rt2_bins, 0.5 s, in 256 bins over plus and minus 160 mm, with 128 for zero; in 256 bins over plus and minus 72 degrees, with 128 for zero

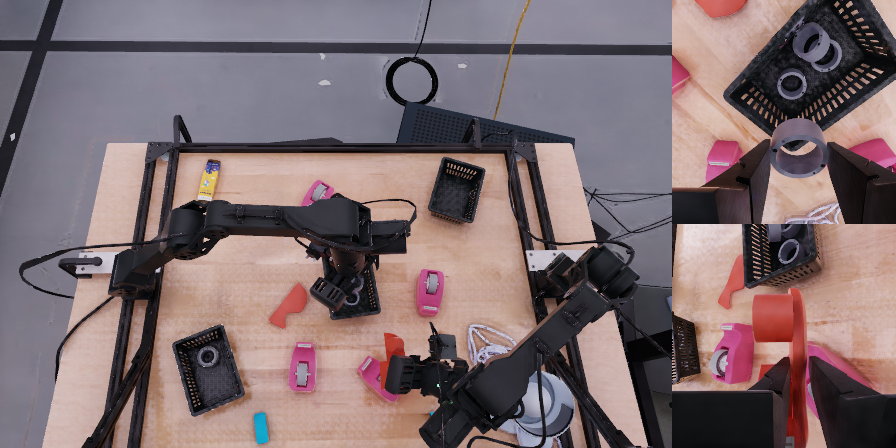R -183 -89 126, 42 53 -74, 5 -82 -57, 9. L -25 -3 144, -11 -14 -98, 80 -60 0, 34. Camera -302 61 1060, 40 -3 -92, -1 -100 3

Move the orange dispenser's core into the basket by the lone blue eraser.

0 128 128 128 128 128 128 255 127 127 115 128 128 128 255
